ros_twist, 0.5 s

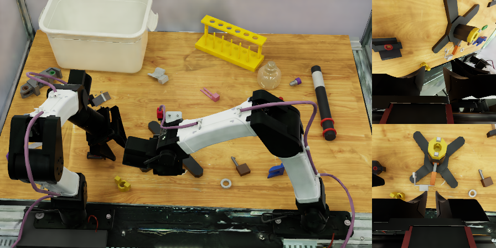R 135 68 77, 71 3 -71, 3 -100 -1, 20. L 169 201 94, 17 -53 -83, 13 -83 55, 51. Camera -668 0 1199, 64 2 -77, 3 -100 0

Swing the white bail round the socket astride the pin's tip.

right_twist: {linear: {x: -0.002, y: 0.001, z: 0.000}, angular: {x: 0.01, y: -0.01, z: 0.00}}
right_gripper: {position: 0.020}
left_twist: {linear: {x: 0.000, y: 0.000, z: 0.000}, angular: {x: 0.00, y: 0.00, z: 0.00}}
left_gripper: {position: 0.051}
